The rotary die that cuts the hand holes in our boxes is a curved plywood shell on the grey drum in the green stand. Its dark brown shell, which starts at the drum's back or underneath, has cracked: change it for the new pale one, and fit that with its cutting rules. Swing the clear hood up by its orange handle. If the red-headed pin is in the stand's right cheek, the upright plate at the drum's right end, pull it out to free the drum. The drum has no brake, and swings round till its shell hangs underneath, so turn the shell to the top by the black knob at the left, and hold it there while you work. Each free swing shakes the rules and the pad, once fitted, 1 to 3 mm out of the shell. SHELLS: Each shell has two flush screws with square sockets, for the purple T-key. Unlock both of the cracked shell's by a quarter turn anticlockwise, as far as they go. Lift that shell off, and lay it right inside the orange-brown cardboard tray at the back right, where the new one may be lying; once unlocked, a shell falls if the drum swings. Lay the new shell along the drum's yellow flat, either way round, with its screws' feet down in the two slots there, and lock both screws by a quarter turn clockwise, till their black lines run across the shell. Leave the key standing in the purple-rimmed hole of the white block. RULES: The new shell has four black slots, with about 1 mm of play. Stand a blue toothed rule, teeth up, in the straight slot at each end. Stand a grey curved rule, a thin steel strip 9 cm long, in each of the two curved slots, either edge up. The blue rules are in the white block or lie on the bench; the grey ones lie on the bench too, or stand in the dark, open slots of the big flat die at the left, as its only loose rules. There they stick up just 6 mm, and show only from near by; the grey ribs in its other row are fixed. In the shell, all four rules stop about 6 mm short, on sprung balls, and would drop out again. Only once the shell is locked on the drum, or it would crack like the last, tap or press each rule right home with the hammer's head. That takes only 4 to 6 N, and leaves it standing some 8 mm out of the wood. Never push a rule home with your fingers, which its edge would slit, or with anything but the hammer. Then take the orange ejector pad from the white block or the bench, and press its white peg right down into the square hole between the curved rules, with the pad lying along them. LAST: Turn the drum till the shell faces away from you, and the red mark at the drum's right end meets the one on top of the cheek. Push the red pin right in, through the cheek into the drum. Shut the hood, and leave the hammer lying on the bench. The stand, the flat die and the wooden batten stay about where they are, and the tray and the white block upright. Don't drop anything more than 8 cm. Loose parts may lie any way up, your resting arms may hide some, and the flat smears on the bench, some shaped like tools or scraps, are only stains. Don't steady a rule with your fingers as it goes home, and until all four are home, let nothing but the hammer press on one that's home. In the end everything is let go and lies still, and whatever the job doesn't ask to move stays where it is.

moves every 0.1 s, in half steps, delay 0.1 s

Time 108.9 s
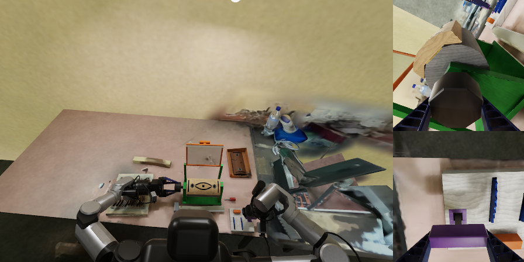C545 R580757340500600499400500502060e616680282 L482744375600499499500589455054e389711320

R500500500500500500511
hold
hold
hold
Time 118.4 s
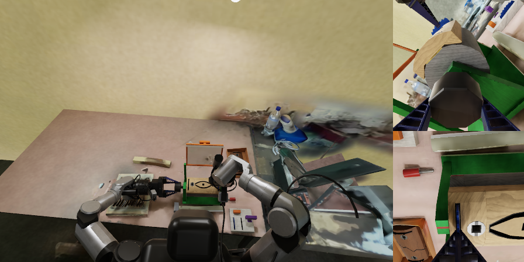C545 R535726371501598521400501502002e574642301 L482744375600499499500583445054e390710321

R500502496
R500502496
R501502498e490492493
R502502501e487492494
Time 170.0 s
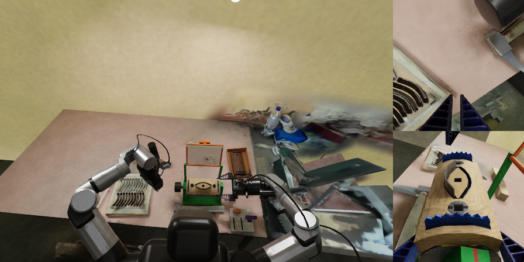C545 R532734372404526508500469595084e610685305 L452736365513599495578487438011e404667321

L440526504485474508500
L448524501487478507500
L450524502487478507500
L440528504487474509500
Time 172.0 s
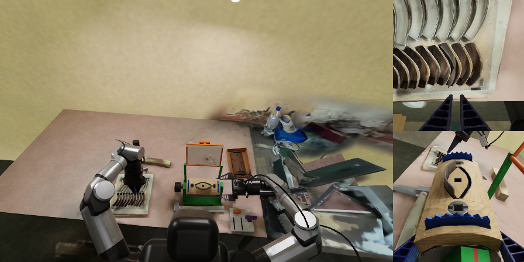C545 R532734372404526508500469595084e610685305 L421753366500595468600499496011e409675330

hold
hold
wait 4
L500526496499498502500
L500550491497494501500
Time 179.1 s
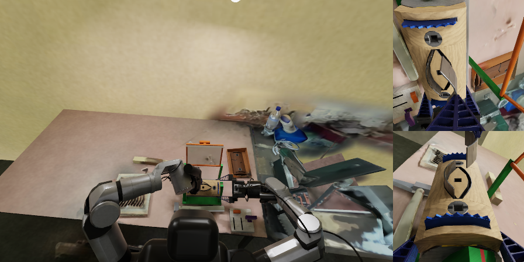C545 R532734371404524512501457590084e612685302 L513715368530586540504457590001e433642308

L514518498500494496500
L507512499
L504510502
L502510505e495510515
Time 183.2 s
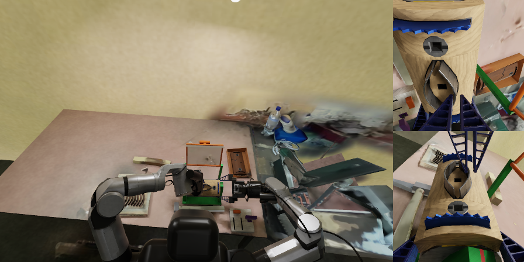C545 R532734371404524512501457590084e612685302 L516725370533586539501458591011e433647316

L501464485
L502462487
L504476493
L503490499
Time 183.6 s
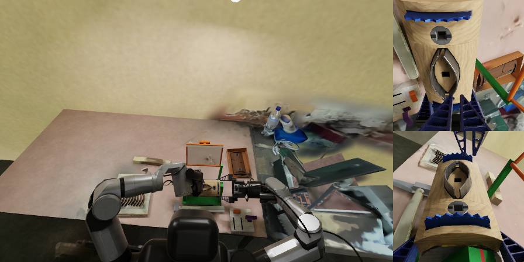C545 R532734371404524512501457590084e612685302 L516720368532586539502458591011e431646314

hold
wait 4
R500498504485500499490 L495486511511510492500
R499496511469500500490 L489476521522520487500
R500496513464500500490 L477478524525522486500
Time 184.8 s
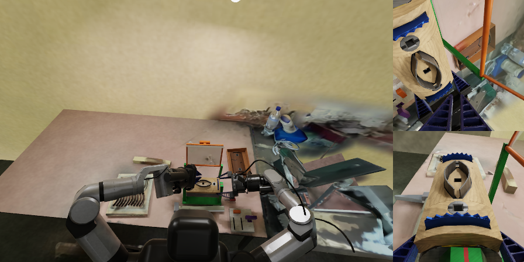C545 R532733374404526503501491600084e607685311 L511710375553568551513434575011e414650310

R502502514467500499490 L461488525529518492506
R500502509480500499490 L459488524530516493508
R500502504 L459490524530516493505
L460494522530516495510
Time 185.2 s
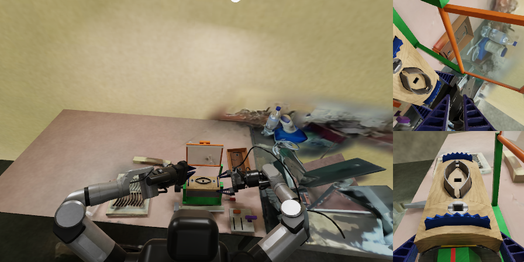C545 R532733376404527498500510600084e603686317 L504705381565551557517418555019e401656308

L457494523530516495508
L458496522533514496509
L455498522533512496505
L461502516532514498507
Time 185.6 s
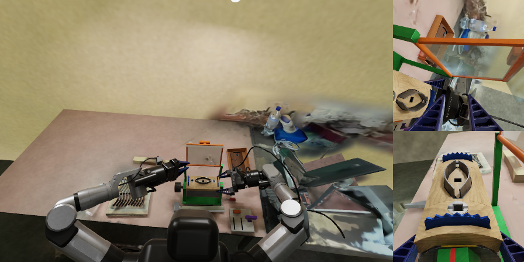C545 R532733376404527498500510600084e603686317 L495702386573534560519407530030e392663305

L458502517531512500505
L458502517533510501506
L459504515535510502500
L462506513533510501507
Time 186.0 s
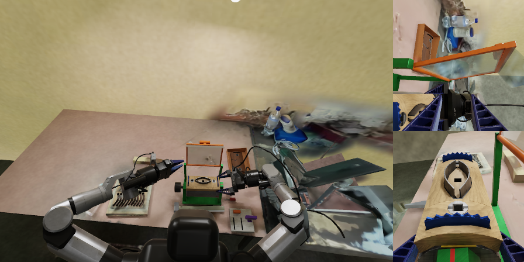C545 R532733376404527498500510600084e603686317 L488701389579519559521402503037e387668303

L463508511534510503505
L465512507533508505507
L468514506533508505505
L470514505535508506507
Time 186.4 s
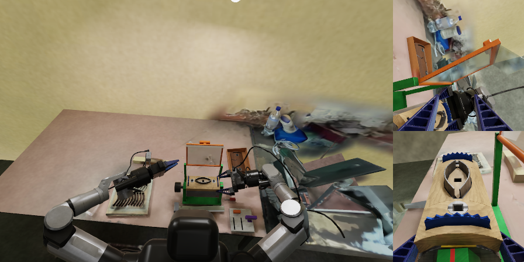C545 R532733376404527498500510600084e603686317 L481702390583506556523406476045e385673303

L471518504534508508505
L475520501534510508506
L478520500534508508500
L479524498533508510507
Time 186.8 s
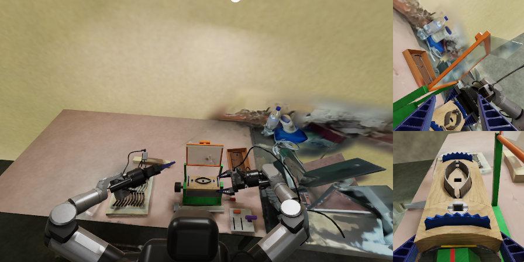C545 R532733376404527498500510600084e603686317 L476704391586496550525417450052e384676306

L482524496533510510505
L482528496532510512507
L482532496532510512505
L486534493532510512507
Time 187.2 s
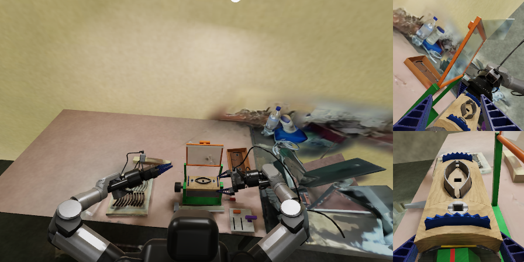C545 R532733376404527498500510600084e603686317 L473708389590491542526434429060e385679309

L487538491532512512500
L488544488531514513506
L491548487530516515500
Re506508496 L494556481529518514500
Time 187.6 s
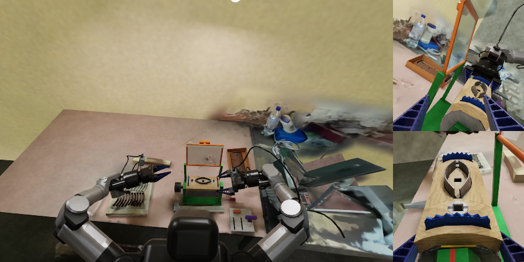C545 R532733376404527498500510600084e603687317 L470716387595490530523456413067e388683315

Re506510496 L495564479529520514500
L501570476525520512500
L504568478520518510500
L504558479514516507500
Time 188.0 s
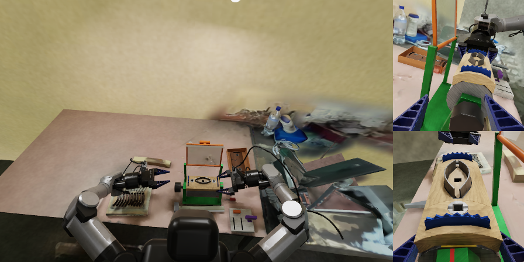C545 R532734376404527498500510600084e603688316 L470728382599495515513476404068e391688321

L506546483511512505500
L507538486509510504500
L507534486504508504500
L505528489504506504500e499524502
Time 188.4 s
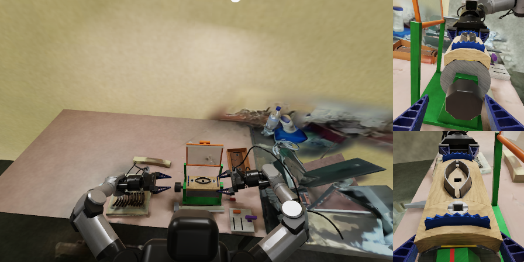C545 R532734376404527498500510600084e603688316 L472737378600498506505484401068e394693325

L505522489504506502500e496524500
L503516495503504499500
L504516493502504501500
L503512495504504502500
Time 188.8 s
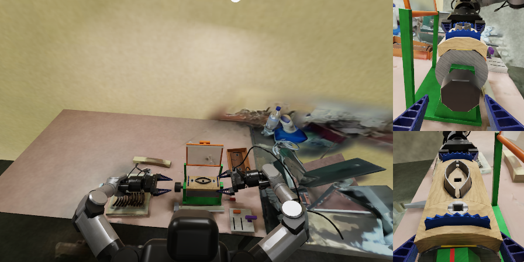C545 R532733376404527498500510600084e603688316 L473741377600499502502487401068e395697326

L503512495
L503512495502502501500
L504514493502504501500
L503510495
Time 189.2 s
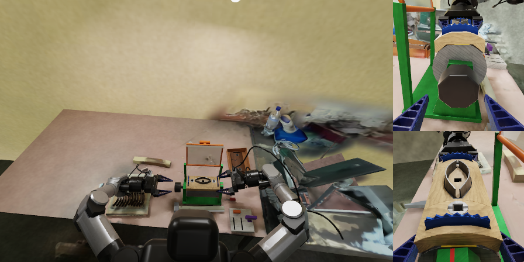C545 R532733376404527498500510600084e603688316 L473743376600500500500489401068e395698327

L502506496e494512495
Le492508494
hold
hold
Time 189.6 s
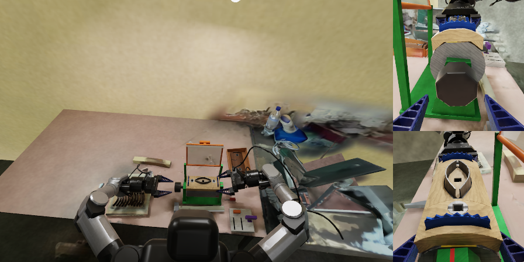C545 R532733376404527498500510600084e603688316 L473743375600500499499490401068e395699327

hold
L513502500
L523504498
L529502496
L520498496
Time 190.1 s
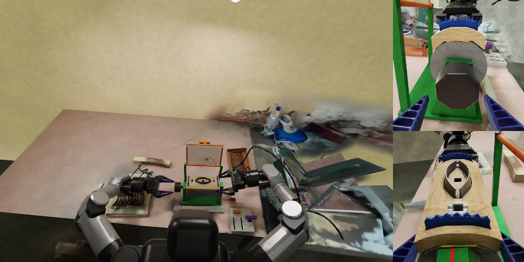C545 R532733376404527498500510600084e603688316 L475744375600500499499490401068e395699327

L517498497
L516498499
L516498499
L514498498
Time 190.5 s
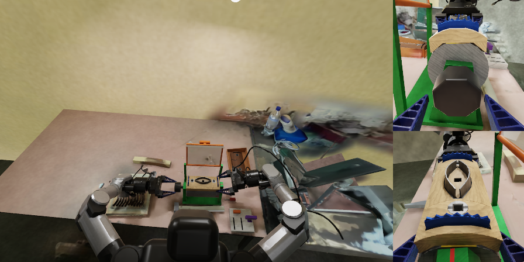C545 R532733376404527498500510600084e603688316 L479744375600500499499489401068e396699328

L514498498
L514498498
L513498497e496510498
L508498497e495510497
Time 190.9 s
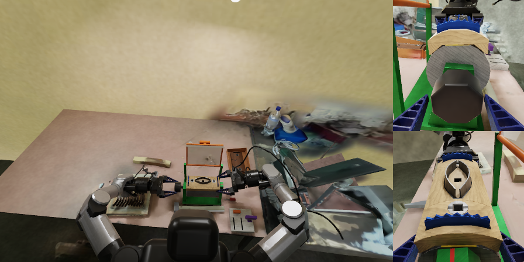C545 R532733376404527498500510600084e603688316 L481744375600500499499490401068e396699328

hold
L500500500500502500462
L500500500500502500462
L500502500500500500475
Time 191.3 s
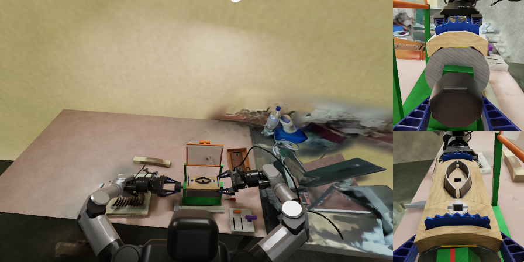C545 R532733376404527498500510600084e603688316 L482744375600500498498490401055e396700328

L500502500500500500477
L500502500500500500477
L501500498500500500477
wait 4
R500500500500500500520
R500500500500500500520
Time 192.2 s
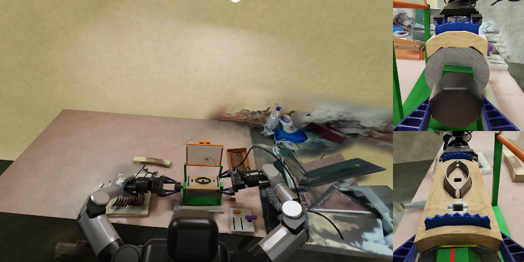C545 R532733376404527498500510600085e604688316 L482744375600500498498490401054e396700328

R500500500500500500516
hold
hold
hold
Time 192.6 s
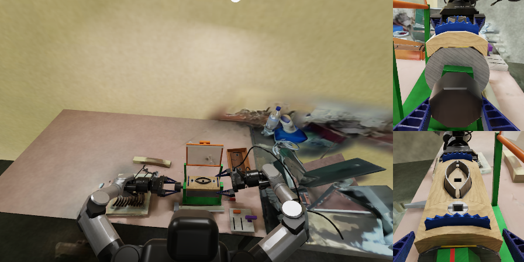C545 R532733376404527498500510600102e604688316 L482744375600500498498490401054e396700328

hold
R529482501
R557464502
R569490496504502487489
R561524481507502477489
R545530478505502480493
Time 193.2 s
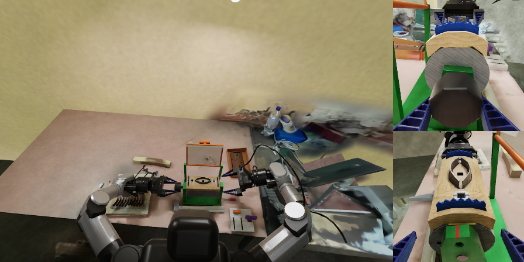C545 R542731374405532498501509600096e605686313 L482744375600500498498490401054e396700328

R531536473505502476477
R529548465505502467478
R520546463503500463477
R515544465500500464488
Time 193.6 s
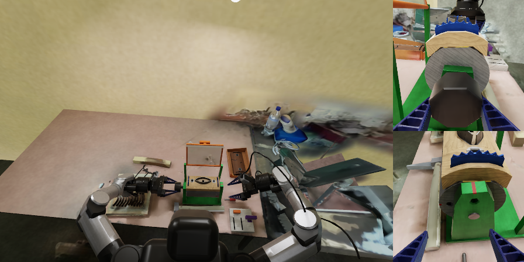C545 R550740368414552501504505600069e609682305 L482744375600500498498490401054e396700328

R504548464504498469474
R498552463506498474479
R494542468505496480488
R484528474506496487500
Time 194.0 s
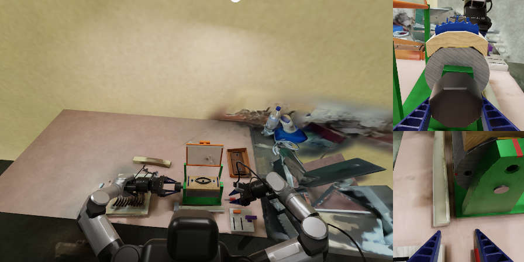C545 R552751361428569502505502600041e611679298 L482744375600500498498490401054e396700328

R479518479507496490500
R478516480506494492500
R483512485505496494500
R486510488504498496500
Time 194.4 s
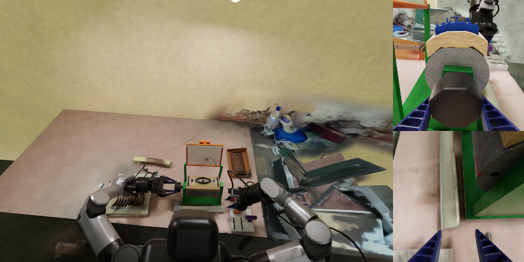C545 R548755357433574503502497600040e612678295 L482744375600500498498490401054e396700328

R489508490504498497500
R492506494504498497500
R494506495
R492506494504498497500
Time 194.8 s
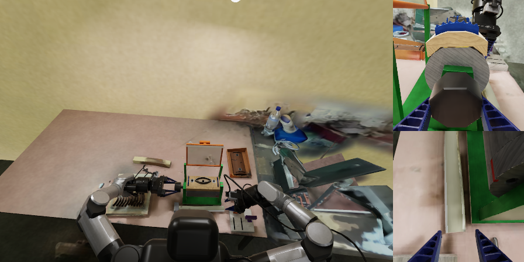C545 R546756355434575504500495600040e613678294 L482744375600500498498490401054e396700328

R494506495
R492504494502498496500
R496502498
hold
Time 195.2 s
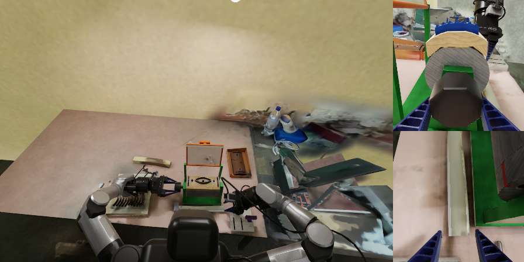C545 R545757354436577504499494600040e613678294 L482744375600500498498490401054e396700328

hold
hold
R489522504
R478544505497502501500
R478550496
